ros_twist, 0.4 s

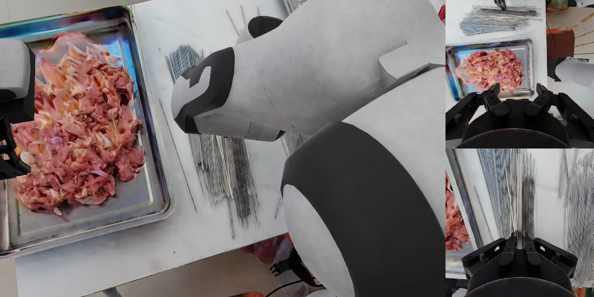R 419 -92 63, 0 18 -98, -2 -98 -18, 10. L 329 231 312, 0 -2 -100, -100 -3 0, 85. Camera 59 -33 845, 38 -5 -92, -13 -99 -1

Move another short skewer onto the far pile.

right_twist: {linear: {x: -0.026, y: -0.247, z: 0.040}, angular: {x: -0.36, y: -0.02, z: 0.08}}
right_gripper: {position: 0.000}
left_twist: {linear: {x: 0.000, y: 0.000, z: 0.000}, angular: {x: 0.00, y: 0.00, z: 0.00}}
left_gripper: {position: 0.085}
